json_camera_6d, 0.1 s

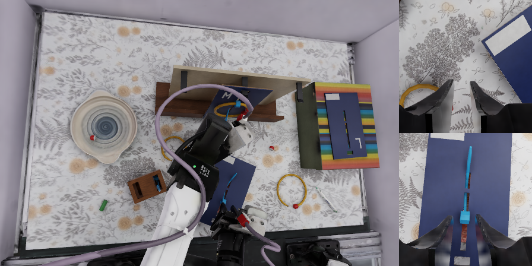R 77 197 574, 17 -69 71, 94 32 8, 23. L 26 49 618, 34 -12 93, 54 84 -9, 17. Camera 702, 19 -12 -97
{"right": {"position": [0.077, 0.197, 0.574], "rotation": [0.280, -0.654, -0.703, 0.945, 0.317, 0.081], "gripper": 0.023}, "left": {"position": [0.026, 0.049, 0.618], "rotation": [0.768, -0.535, -0.352, 0.542, 0.836, -0.087], "gripper": 0.017}}

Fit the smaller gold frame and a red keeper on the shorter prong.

{"right": {"position": [0.081, 0.182, 0.569], "rotation": [0.137, -0.740, -0.659, 0.984, 0.177, 0.005], "gripper": 0.022}, "left": {"position": [-0.019, 0.064, 0.623], "rotation": [0.703, -0.663, -0.256, 0.676, 0.735, -0.051], "gripper": 0.024}}
